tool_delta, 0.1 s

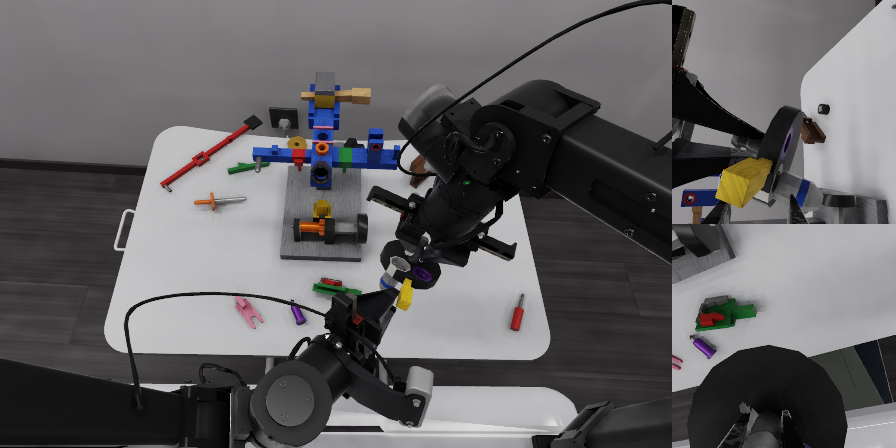R 117 494 232, -15 99 2, 92 14 -38, 14. L 75 481 159, 68 23 70, 2 95 -33, 29. Camera 700, 3 88 48, 100 -3 0

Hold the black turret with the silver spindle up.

R509495497499508491486 L513497503504502505499
